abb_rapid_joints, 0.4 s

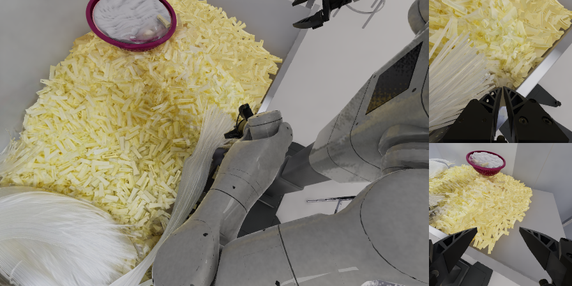R joints 5 49 -31 -122 49 8 33, 266 -405 202, 75 32 -58, 40 -92 2, 89. L joints 26 -47 21 -128 -101 26 55, 262 14 70, 30 -30 -91, -70 -71 0, 12. Camera 217 295 768, 14 -26 -96, -88 -48 0
T_ROB_R: MoveAbsJ [5.0,49.1,-30.6,-121.8,49.1,8.3,32.9], vmax, fine, tool0;
T_ROB_R: g_MoveTo 89.2;
T_ROB_L: MoveAbsJ [25.5,-47.0,20.5,-128.3,-100.6,26.2,55.4], vmax, fine, tool0;
T_ROB_L: g_MoveTo 11.6;

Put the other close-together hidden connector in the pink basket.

T_ROB_L: MoveAbsJ [11.7,-59.9,6.6,-119.4,-144.6,39.8,74.1], vmax, fine, tool0;
T_ROB_L: g_MoveTo 0.0;
